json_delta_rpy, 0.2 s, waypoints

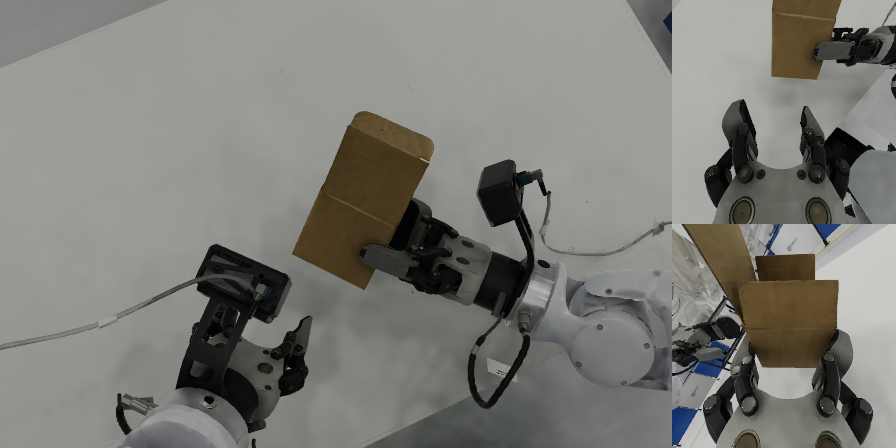R 373 -85 122, 75 66 -1, 43 -50 -75, 92. L 342 46 174, 45 -58 -68, -76 -65 5, 61. Camera 222 36 908, 22 -11 -97, -44 -90 0

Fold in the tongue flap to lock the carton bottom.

{"right": {"position": {"x": -0.3, "y": 0.1, "z": -11.8}, "rotation": {"roll": -7.7, "pitch": -5.7, "yaw": 1.4}, "grip": 0.82}, "left": {"position": {"x": 7.4, "y": -6.1, "z": 7.1}, "rotation": {"roll": 6.6, "pitch": 4.7, "yaw": 1.3}, "grip": 0.78}}
